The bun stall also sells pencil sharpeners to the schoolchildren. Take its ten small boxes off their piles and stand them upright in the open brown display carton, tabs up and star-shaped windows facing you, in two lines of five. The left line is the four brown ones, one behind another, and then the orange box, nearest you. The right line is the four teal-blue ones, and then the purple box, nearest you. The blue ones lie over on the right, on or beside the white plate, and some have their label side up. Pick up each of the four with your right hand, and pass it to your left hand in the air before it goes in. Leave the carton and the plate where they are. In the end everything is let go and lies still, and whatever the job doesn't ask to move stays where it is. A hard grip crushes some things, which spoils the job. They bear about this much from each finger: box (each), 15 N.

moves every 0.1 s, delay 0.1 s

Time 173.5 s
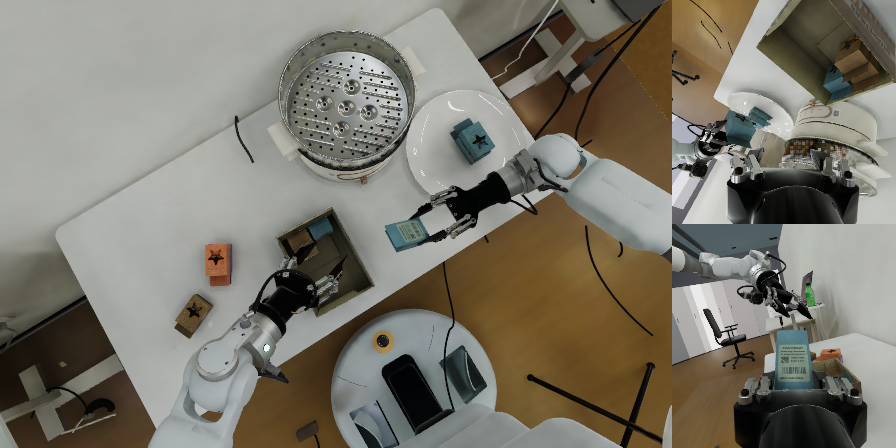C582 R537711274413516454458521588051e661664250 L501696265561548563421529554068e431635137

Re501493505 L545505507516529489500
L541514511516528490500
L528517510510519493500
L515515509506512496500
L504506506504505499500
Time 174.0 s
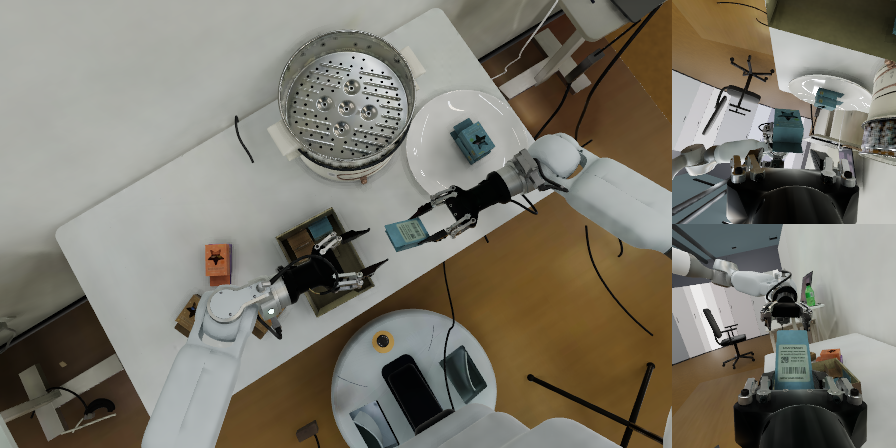C582 R537711274413516454458521588051e661663250 L521700268590523537458522588068e434646155

L500503504
L498500501
hold
hold
L504503501500500500495
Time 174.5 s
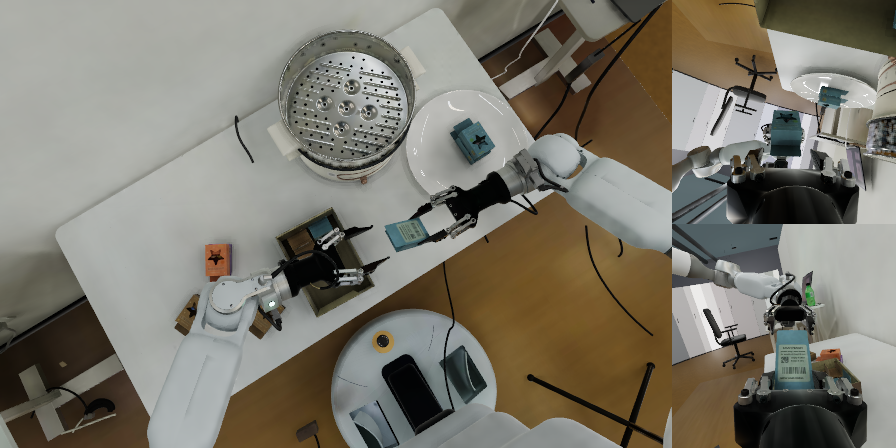C582 R537711274412516454458521588051e661663251 L521700269590523537458521588068e435649158

L508506503500500500495
L516511504500500499494
L519515505501500499494
L520514504500500499495
L517511505
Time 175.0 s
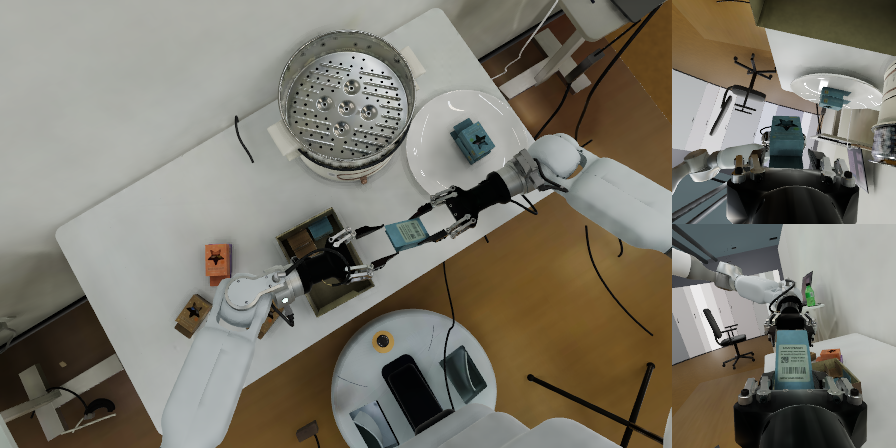C582 R537711274412516454458521588051e661663251 L529705271590522538458521588059e437651161

L512506505500500500494
L508504503500500500495
L503502502500500500494
Re500496503 L501501501500500500494
Re500496503 L500501501500500500494
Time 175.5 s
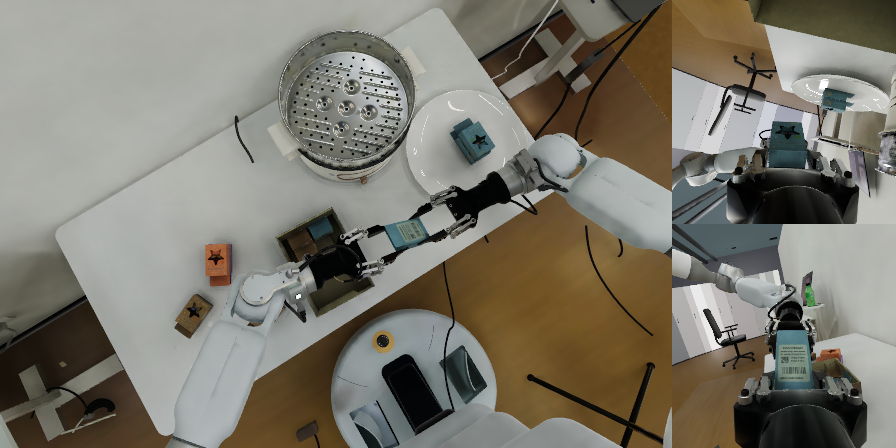C582 R537711274412516454458521588051e661663251 L532707272590522538458521588051e439653164

L501500500500500500494
L500500500500500500494
L500500500500500500494
L500500500500500500495
hold
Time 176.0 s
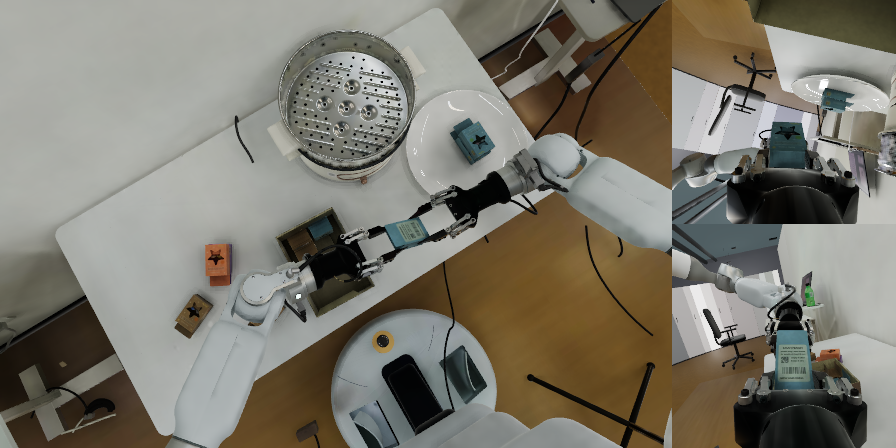C582 R537711274412516455458521588051e662662251 L532707273590522538458521588047e439654164

hold
R500500500500500500522 L500500500500500500507
R500500501500500500522 L499500500
R500499501500500500516
hold
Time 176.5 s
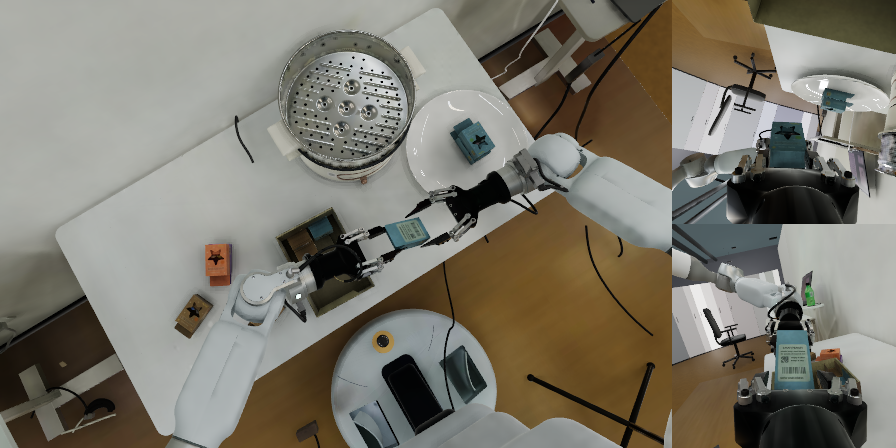C582 R537711275412516454458521588071e662662251 L532707273590522538457521588047e439653164

hold
R501500500
R509498505 L497497499
R517497509 L494495498
R530496518500506498500 L485488496498497501500
R540495524500510495500 L479482494496494502500
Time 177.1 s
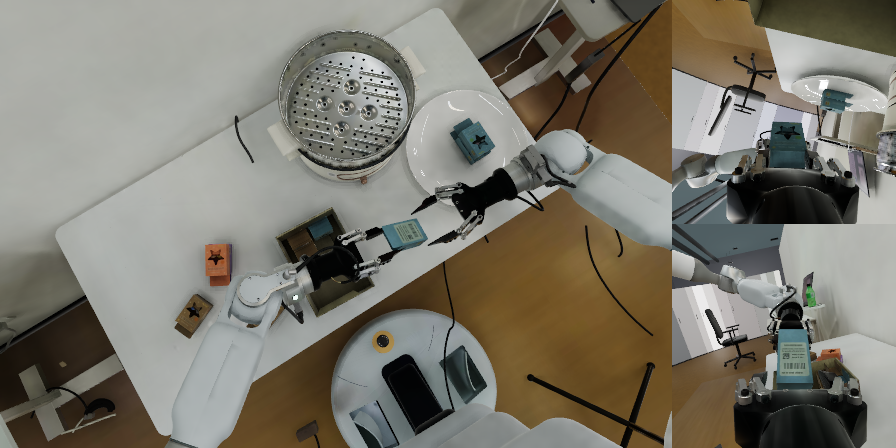C582 R543709278411515456460522589071e666656250 L529706271589523539456523587047e437650159

R549500528501518489500 L472475493492486505500
R550501531501524486500 L471472491487479508500
R554508528500526484500 L471468488484475510500
R553513530500527483500 L473468488483474510500
R549520530499527482500 L473475491483474511500
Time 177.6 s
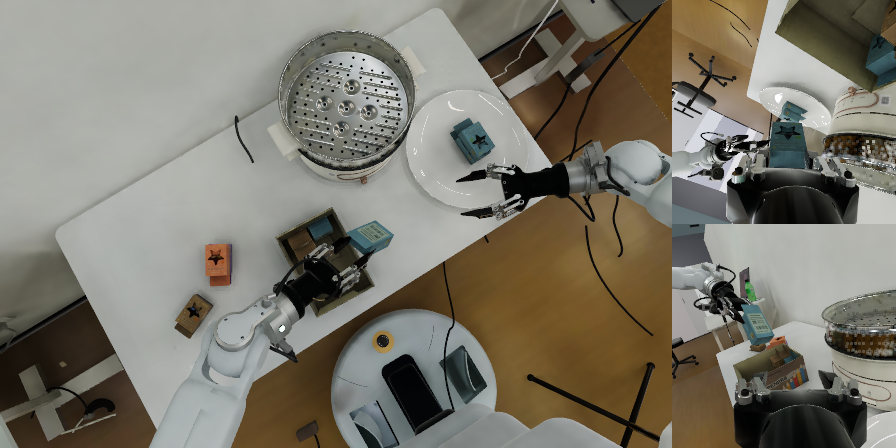C582 R565710296406534498507525597071e679630245 L510696268562549561422533553047e431639143

R545524530499527482500 L472483495482473511500
R539528531499527483500 L475498500482473511500
R533530531499527484500 L478511504482473512500
R525534531499527485500 L488526505481473512500
R519536531499527486500 L493534507481472512500
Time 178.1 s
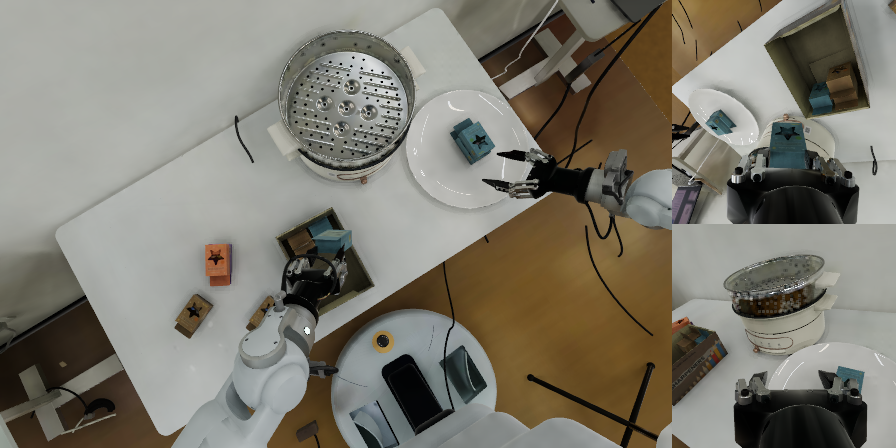C582 R585725316432561542561514578071e680615244 L495699269516578560403524495047e432635151

R508536530499526488500 L500541505480472512500
R499535529500525490500 L502540505481474511500
R491525520500517495500 L502529505486482507500
R487517511500511498500 L501520504491488505500
R493507508501506499500e497528497 L498510502496494503500e508488520
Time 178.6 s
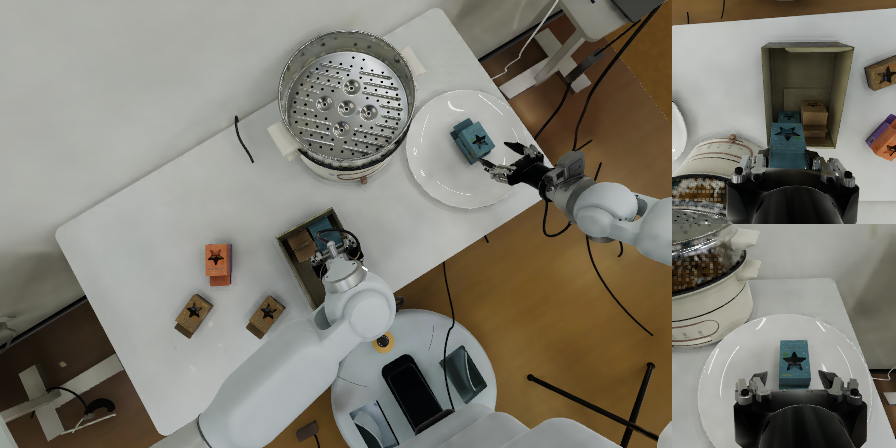C582 R590741329465571561587500549071e680632244 L495716270483592535412501453047e441639182

R492501502e499514497 L501504500e502486509
R498501500 L496498501
hold
hold
hold
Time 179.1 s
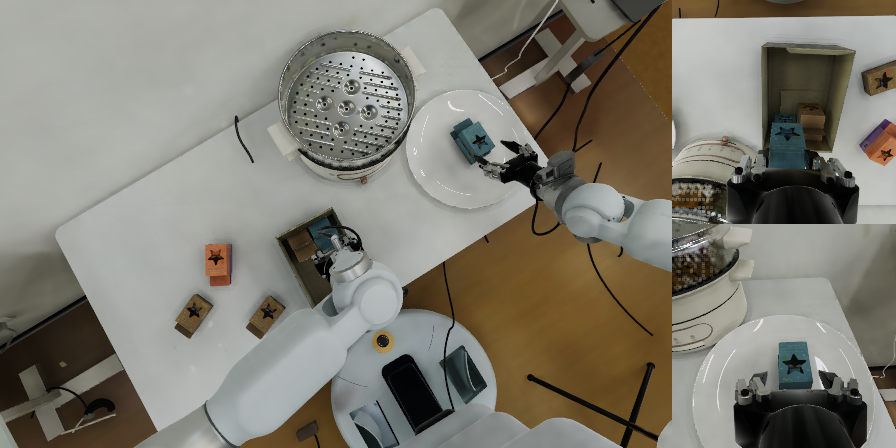C582 R588741329465570562587501548071e679638243 L495717270482592534412500452047e443637186

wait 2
L500509500
L501518500
L500531499499499500500e504500506
L501539501e506501509
L497542502
L497543501
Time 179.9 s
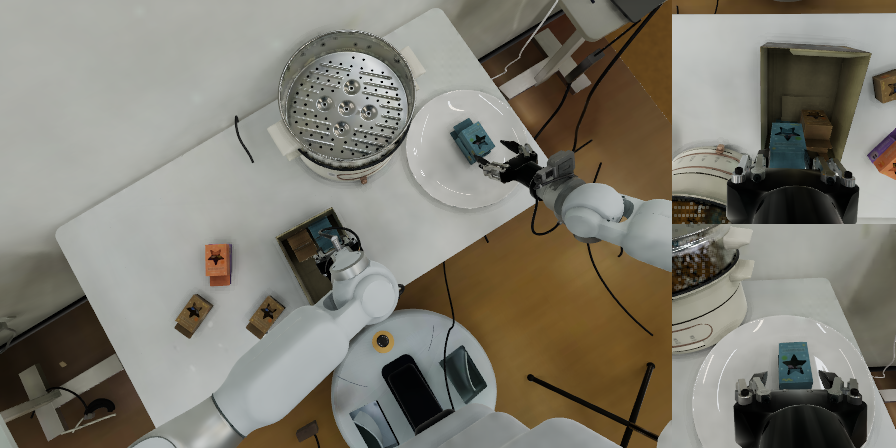C582 R588741329465570562587501548071e679638243 L495731272482592534413501451047e445639188

L498541500
L498538501
L499528502
L499520502
L499512503
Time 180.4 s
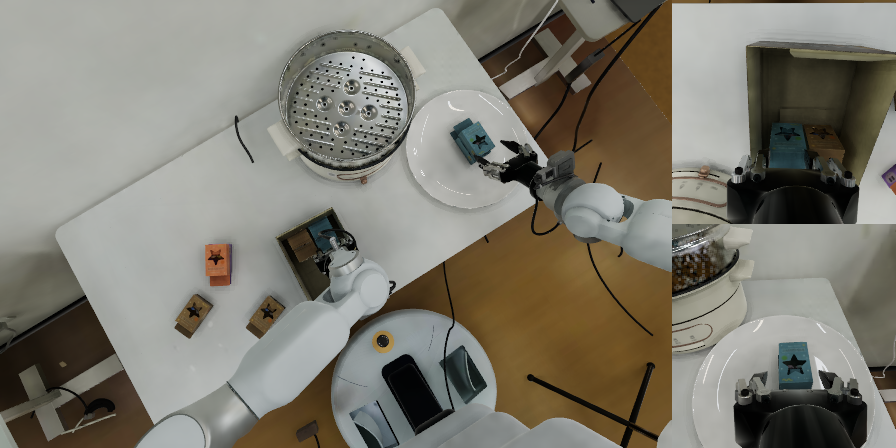C582 R588741329465570562587501548071e679638243 L494747273482593533413500451047e447645189

L499509502
L501505501
L502502500
hold
hold
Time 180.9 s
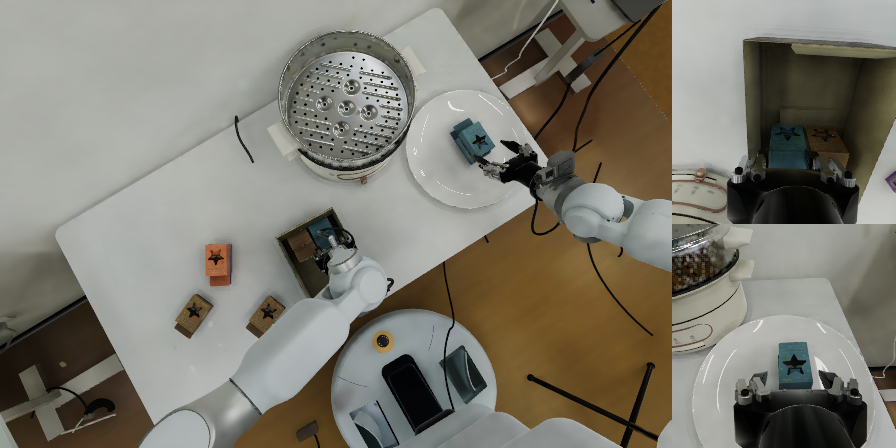C582 R588741329465570562587501548071e679638243 L493749273482592533413500451047e448647189

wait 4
L500500500500500500514
L500500500500500500508
L499495500
L499490501
L498472501500498498500
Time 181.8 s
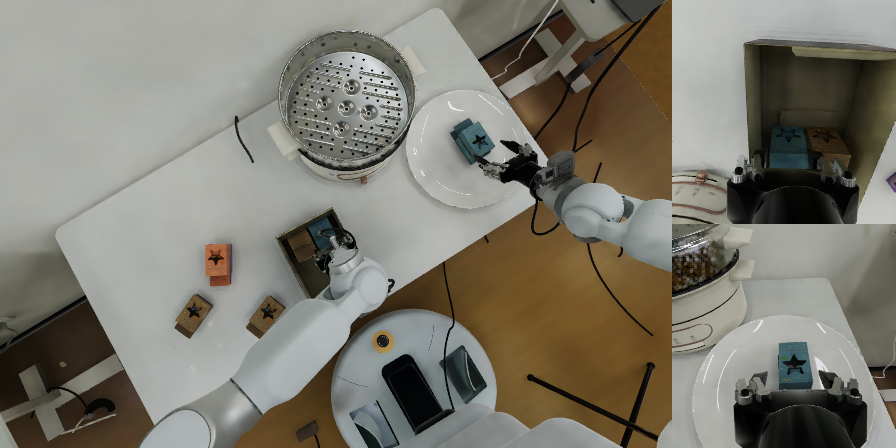C582 R588741329465570562587501548071e679638243 L494748273482593533413500451055e447645188

L497456501500496496500
L493443499501488487500
L490440493501481478500
L476450481500474472513
L470461471500472468513
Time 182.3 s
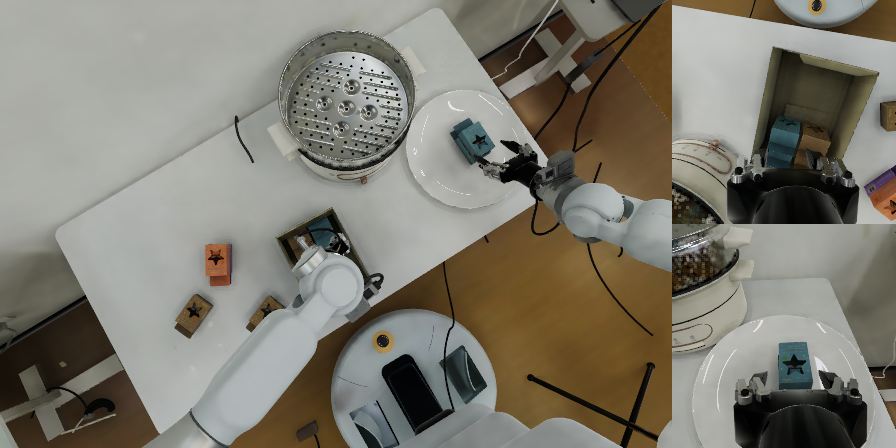C582 R588741329465570562587501548071e679638243 L491725267504596529432523431058e439639171

L462483461499470467510
L460497457499470467500
L459513453498471467500
L457519454498471468500
L457528454496470468500
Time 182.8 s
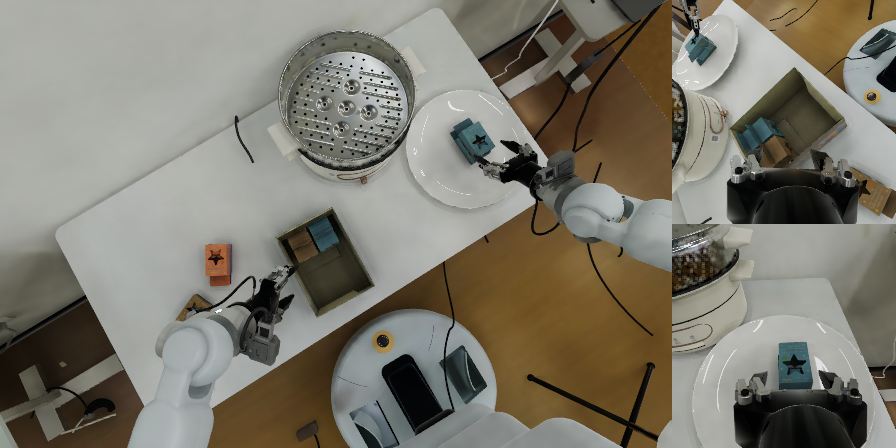C582 R588741329465570562587501548071e679638243 L474724245544581540499545411068e432639132

L458532456496470467500
L459538456496470467500
L459544456496470468500e510513477
L464549462495471469500e510525490
L469552467495472469500
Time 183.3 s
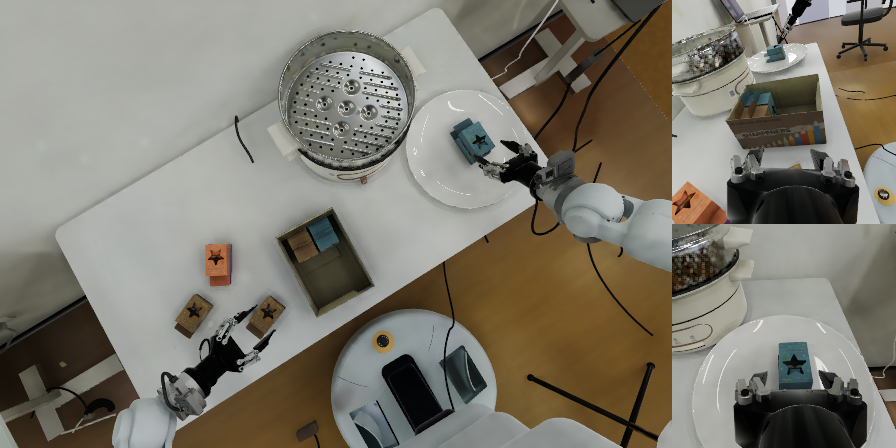C582 R588741329465570562587501548071e679638243 L457740226558549566566520427068e437642115

L481543478497480478500
L487535484497487487500
L493514496499494494500
L497506498e503507498
L497499501e502503497
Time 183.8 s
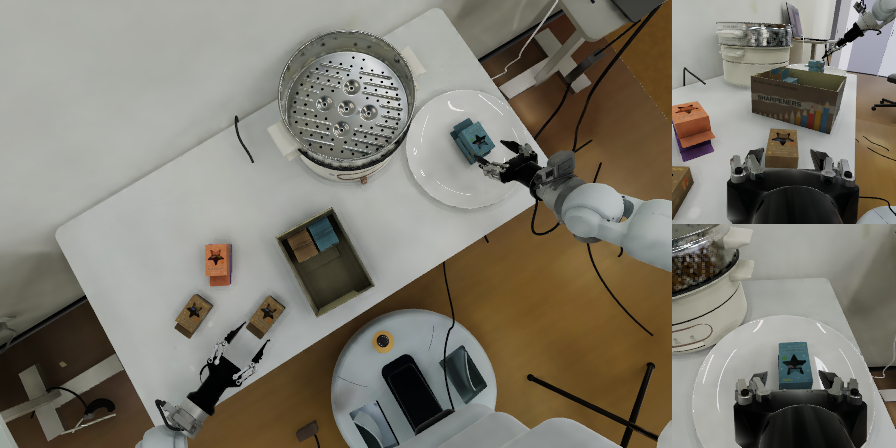C582 R588741329465570562587501548071e679638243 L452753220553538576582500443068e439653116

L498498501
hold
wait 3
R500502502500499500500 L499501502500501500500
R500504504501497501500 L500504504500502500500
R499504504501497501500 L499504506
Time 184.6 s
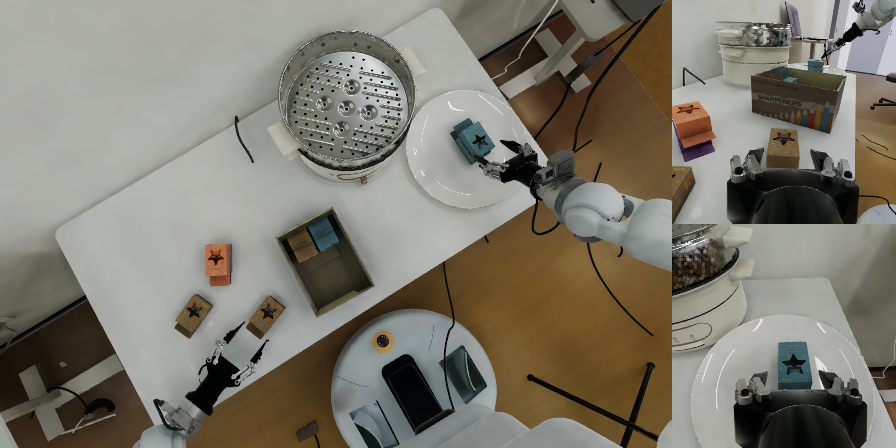C582 R588742330463570562586501550071e679638243 L452753220554538575581500441068e440654116

R501506503500499500495 L500504506501501500495
R499506502500499500495 L500505505501501500495e506514502
R498505502500499501494 L501504505501501500494e507513500
R498505502500499501494 L501505503500499499494
R498506502500499500494 L502507503500499499495
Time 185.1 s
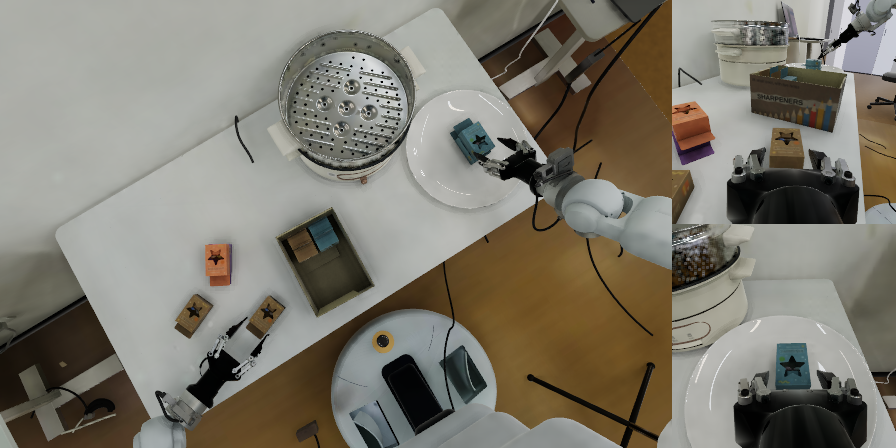C582 R588744332462569562586501552065e678641243 L452755223555537575580501440061e442659118

R497505502500500500494 L503506503
R496505501500500500495 L502505503
R497506502 L502506503
R498505502 L503505503e507511498
R497505502 L503506503500500500495e508512497
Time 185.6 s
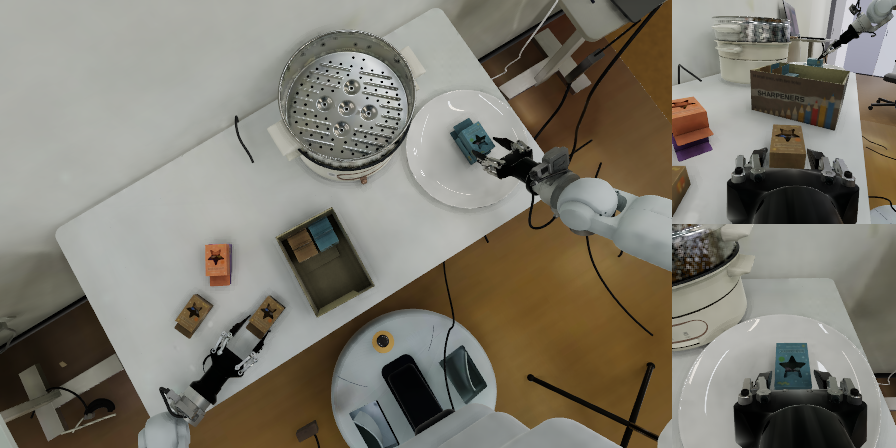C582 R588747333463569562586500552059e677644243 L454758224556537575580500440059e443662119

R496506502 L502505504500500500495
R497506501 L502505503500500500494
R497506501499500501495 L501503502500500500494
R496506502499500501495 L500501501500500500494
R497505502500499500494 L500500501500500500494e505506496
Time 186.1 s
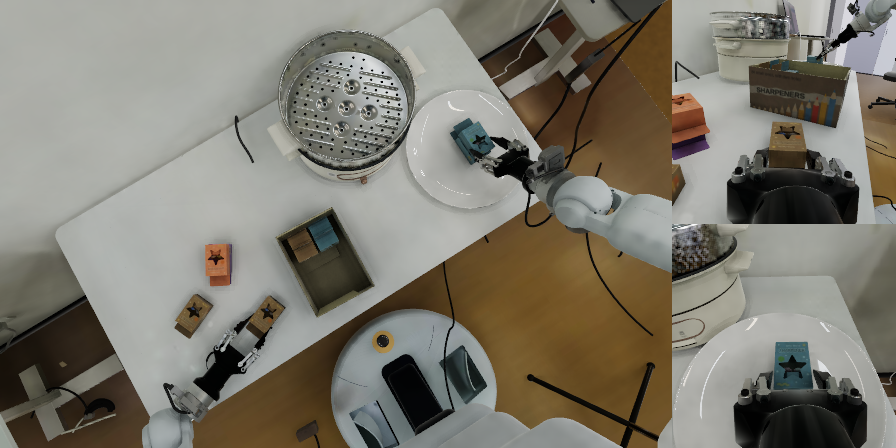C582 R587749335463569562586501551055e676647243 L454760225556537575580500440050e445665119

R497502500500499500494 L501500501500500500494e505506495
R499501499500500500494 L501500501501499500494
R499500499500500500494 L501500500500500500495
R499500499500500501494
R499501499500500501494
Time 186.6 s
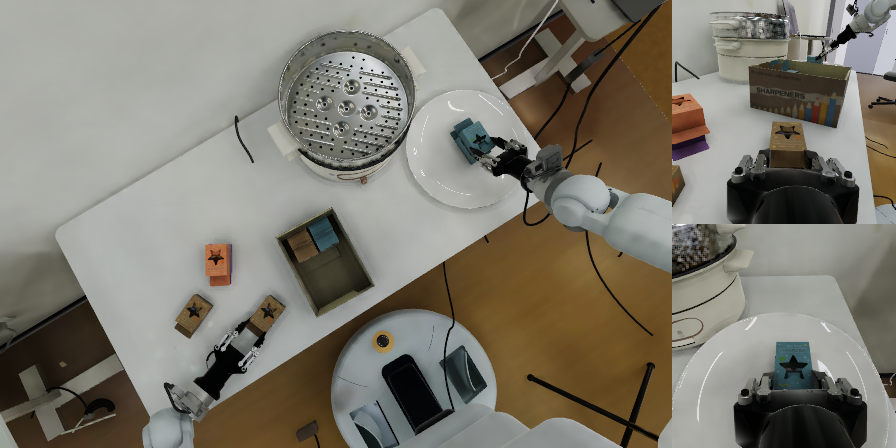C582 R586750335462569562586500552048e676648243 L454760225556537575580500440045e446666118

R499501499499500500495
L500501500500500500507
hold
R500500500500500500507
hold
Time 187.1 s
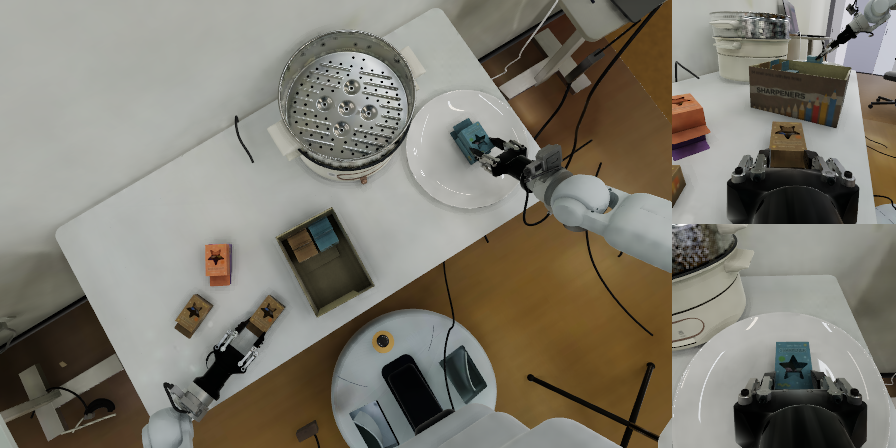C582 R586750335462569561585501552046e676646243 L454760225555537575580500440045e445664117

hold
R499493498502498500500 L500493500500501502500
R498485496504496501500 L499486500500503504500
R495472484512488502500 L499465503501511514500
R493464474519482503500 L500449508503519523500
R491472458520479502500 L504432517505524529500e487459487
R488479452521478502500 L510430520505527532500e490466490
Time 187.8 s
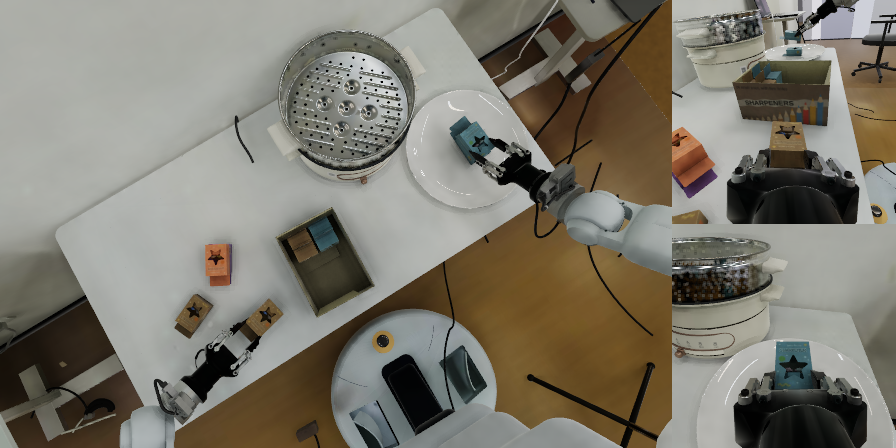C582 R580735326443549566572490569046e680638242 L453745225558556560559521423045e440653114

R482484449522478503500 L517426525506529533500
R479487451522478503500 L521429526505529534500
R474488454522478503500 L529433529505529534500
R470487458522479504500 L533436531505530533500
R464486463519482505500e499531486 L541445535505530533500
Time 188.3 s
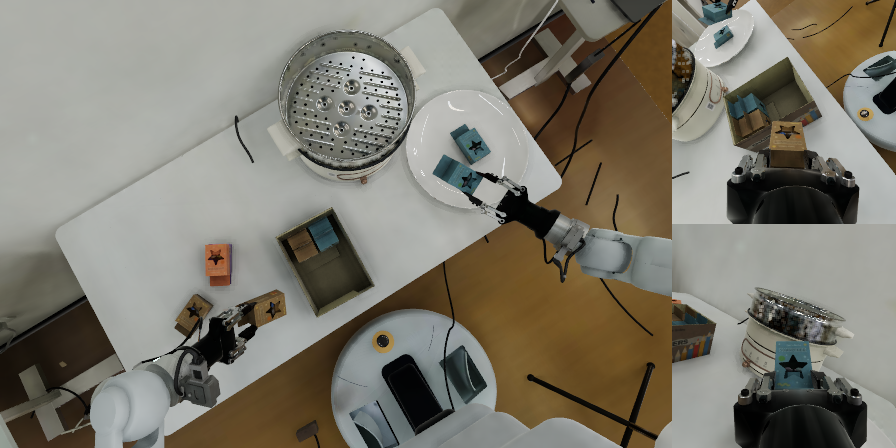C582 R567724302415517550541461583046e681639240 L463714236538585536492541409045e436645122

R460485467517485504500e498533485 L543452538506530534500
R455480474510491504500 L548475537505531533500
R452479479504496503500 L548494535504530533500
R446475485502498502500 L541521523502528532500e507498568
R445474492 L533537516502528532500e509495555
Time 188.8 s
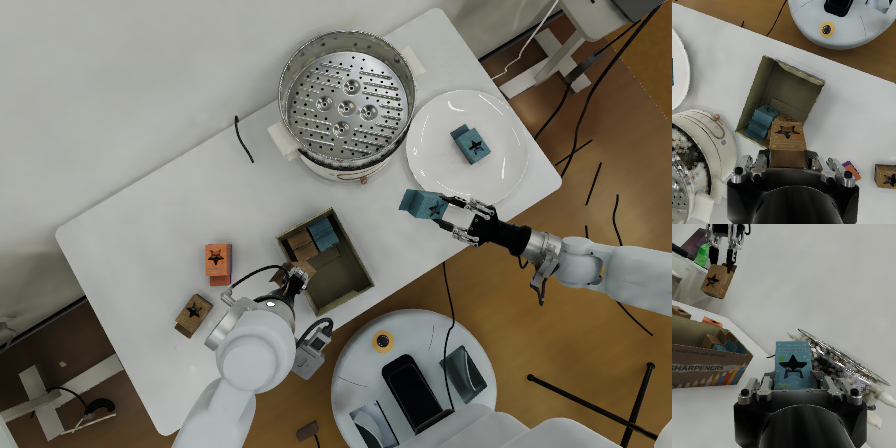C582 R545718288408508539529449581046e679651236 L482705255497594533428521433045e435649153

R457477497 L519537504500521524500
R470482500e492521495 L514528498499514515500
R486491502e496513495 L503514498499506507500e501493509
R495494501 L505507496499503501500e498491504
L498498501
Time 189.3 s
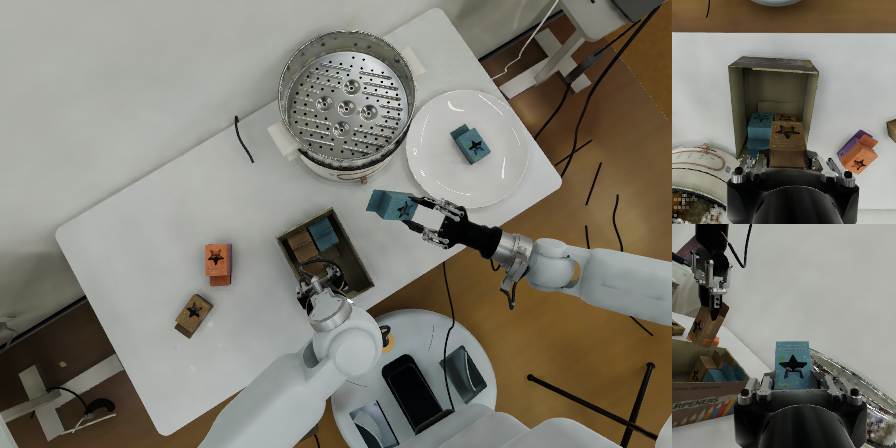C582 R532711288408506539530449581046e676659235 L487717256480591536413501451045e438649167

hold
R499498500
R499498501
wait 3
L500508500
L500516501
L499530500e500497503
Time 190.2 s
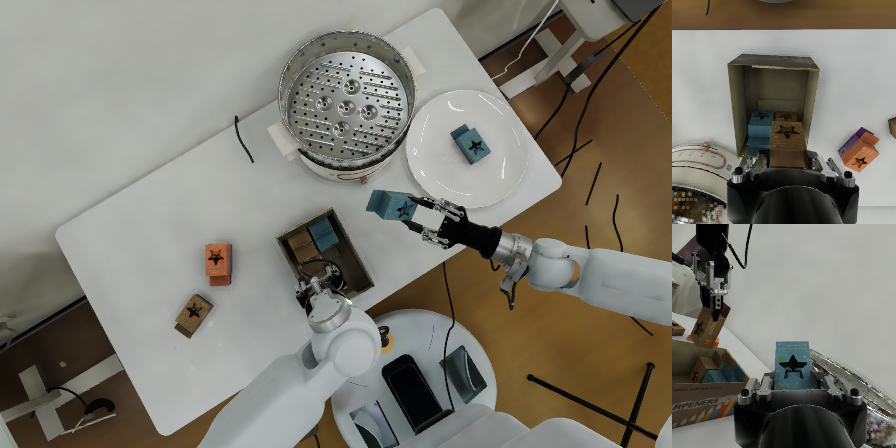C582 R532711288408506538530449581046e676659235 L486719256481591537413501451045e438648167

L499538501e501498505
L496541501
L497543501
L498542500
L498539501
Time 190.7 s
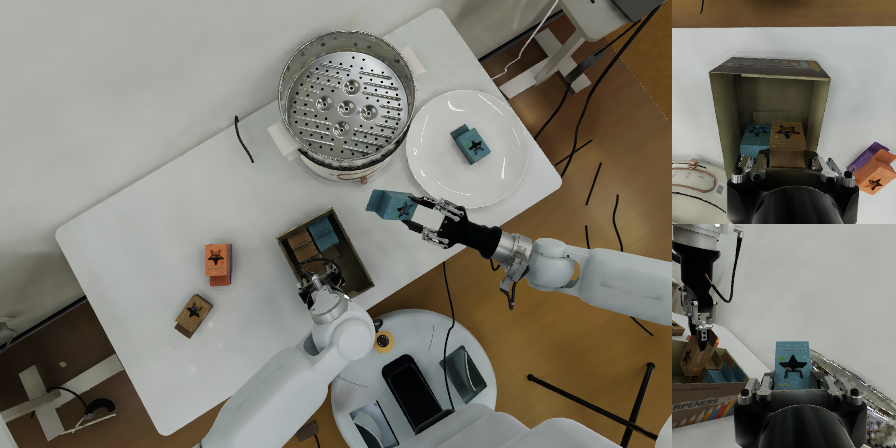C582 R532711288408506538530449581046e675659235 L486739258481591537412501452045e439651168

L498529502e504505506
L498521502e503501507
L497511503
L497507503
L499504502
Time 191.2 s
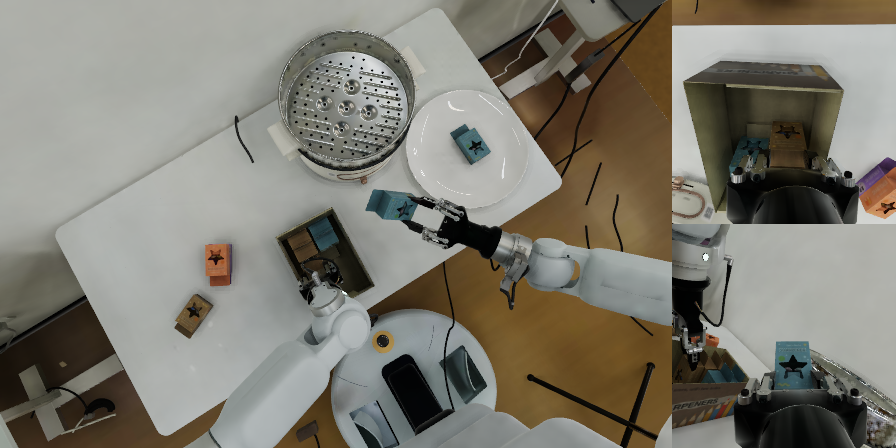C582 R532711288408506538530449581046e675659235 L485748259481591536413501451045e440653170

L500503501
hold
hold
hold
L500500500500500500514
L500500500500500500510
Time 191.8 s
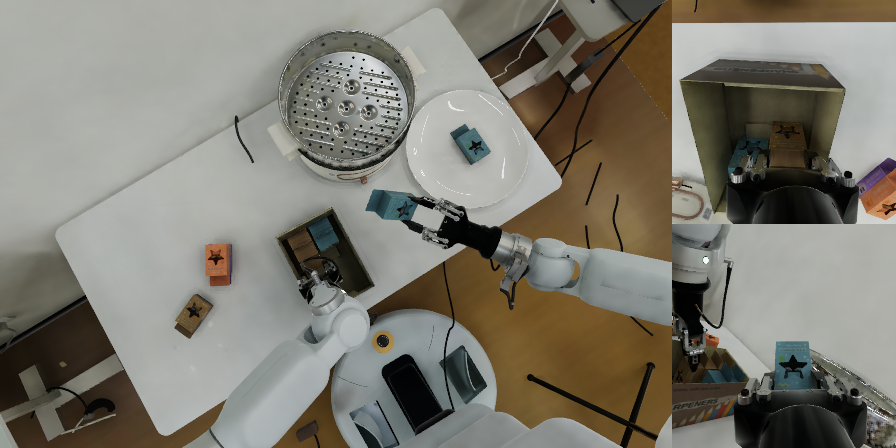C582 R532711288408506538530449581046e675659235 L485749259480591536413501451048e440653170

L500496499500500500506
L500493499
L499477500500499499500
L499462502499499498500
L504449509499497491500e490474499
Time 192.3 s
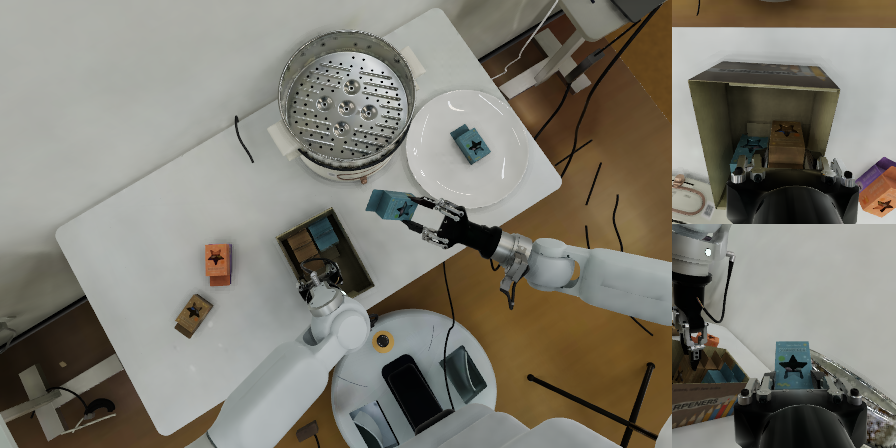C582 R532711288408506538530449581046e675659235 L486739258484593533414503450055e439649169

L509445512498494485500e490472497
L512445521498491480514
L518449525497489477514
L520453530497488475510
L524456532496489475500
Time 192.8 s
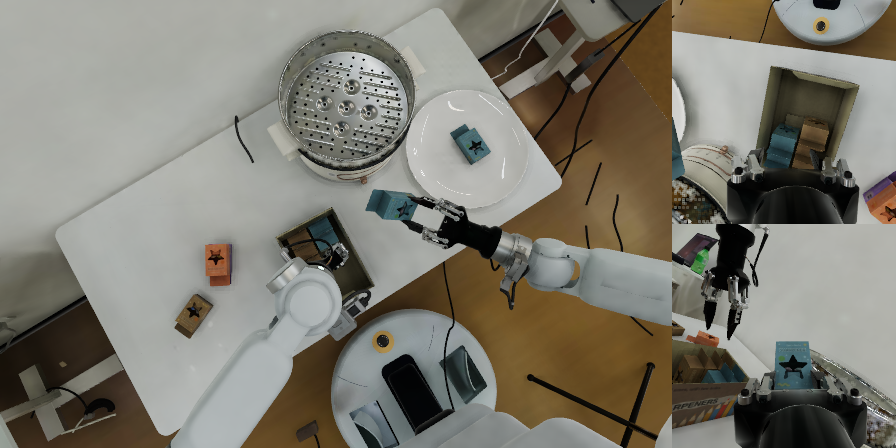C582 R532711288408506538530449581046e675659235 L496717266515595527428529437068e437642171

L527460533496489475500e505493517
L529463534496488475500e506496518
L528469533495488475500
L530473532495489476500
L523484523497492483500
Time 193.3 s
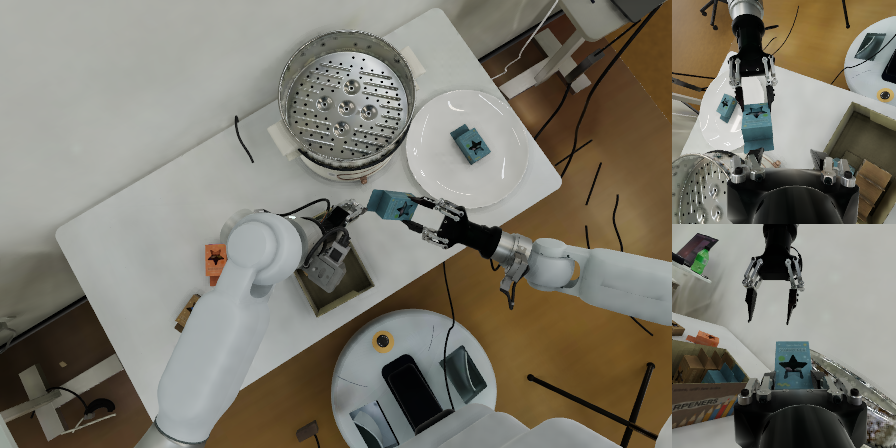C582 R532711288408506538530449581046e675659235 L513700281552582525461549422068e440642178

L516492515498495489500
L507497506499497494500
L502498503
hold
hold
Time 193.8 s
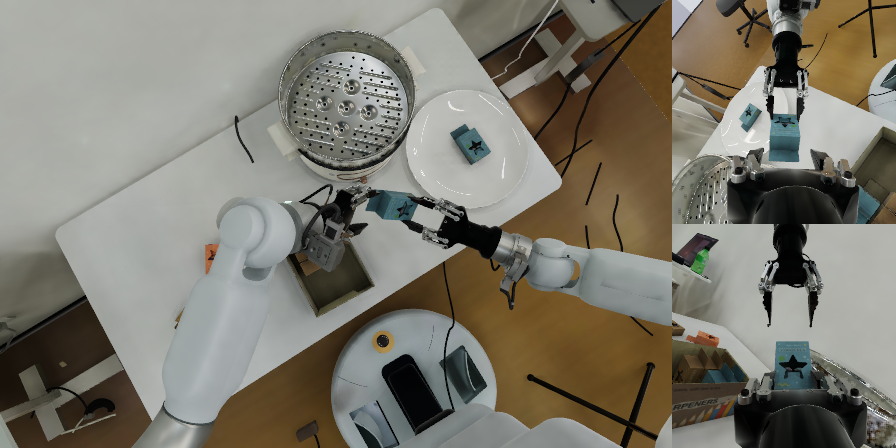C582 R532711288408506538530449581046e675659235 L517698285558577527470551419068e443645181

hold
L504503501500500499495
L507507502500501499495
L513514504500501499494
L517517505500501498494
L517518503500502498495
L514516503
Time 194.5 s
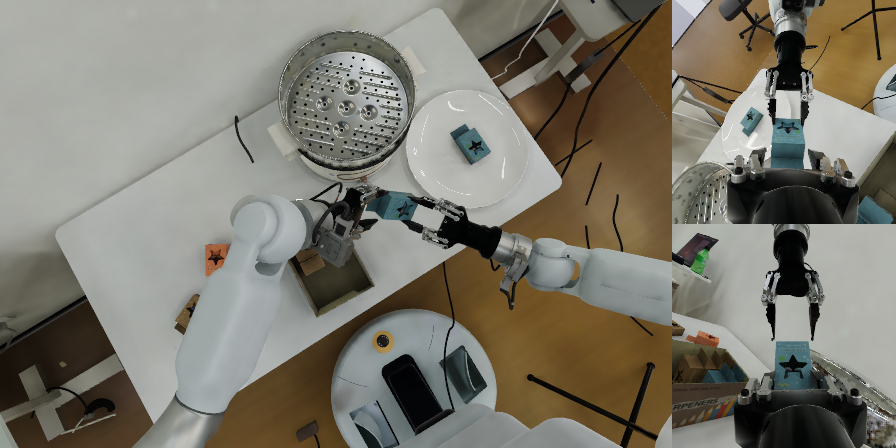C582 R532711288408506538530449581046e675659235 L523704287561575527470553420059e445648183

L510512503500500500494
L507508501499500500495
L503505500499500500494
L501502500500500501494
L500502500500500501494
